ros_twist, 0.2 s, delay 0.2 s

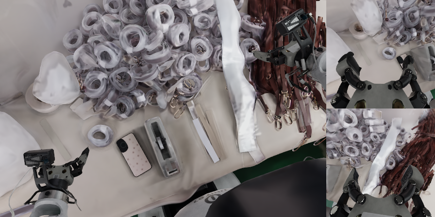R 451 -348 298, 78 20 -60, 25 -97 -1, 120. L 369 334 198, 81 -24 -53, -25 -97 6, 120. Camera 226 70 1002, 20 -7 -98, -34 -94 0

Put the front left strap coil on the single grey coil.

right_twist: {linear: {x: 0.000, y: 0.000, z: 0.000}, angular: {x: 0.00, y: 0.00, z: 0.00}}
right_gripper: {position: 0.120}
left_twist: {linear: {x: 0.116, y: -0.184, z: -0.047}, angular: {x: -1.03, y: -0.03, z: 0.44}}
left_gripper: {position: 0.120}
